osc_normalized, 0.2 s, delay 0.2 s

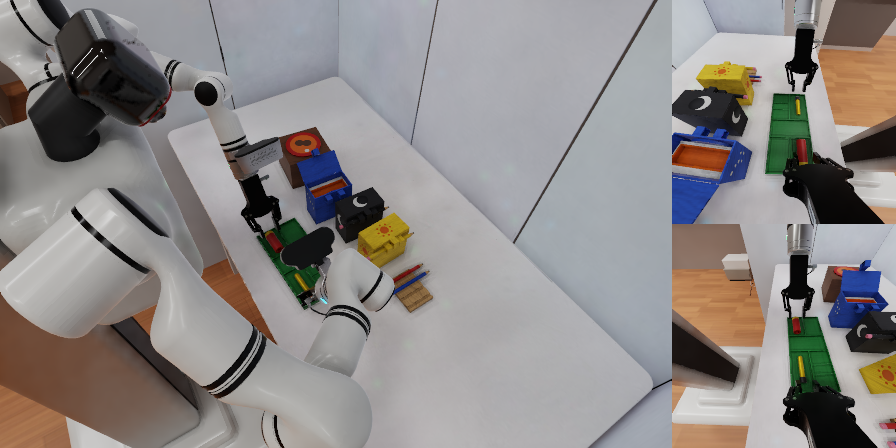R 247 -107 46, -2 51 -86, 100 2 0, 26. L 239 91 50, 2 -50 -87, -100 -7 1, 34. Camera 66 -501 847, 31 52 -80, 85 -52 0

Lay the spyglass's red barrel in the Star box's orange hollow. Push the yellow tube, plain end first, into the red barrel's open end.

[0.004, -0.009, -0.001, 0.000, 0.000, 0.000, 0.15, -0.008, 0.004, 0.000, 0.002, 0.006, 0.003, -0.05]
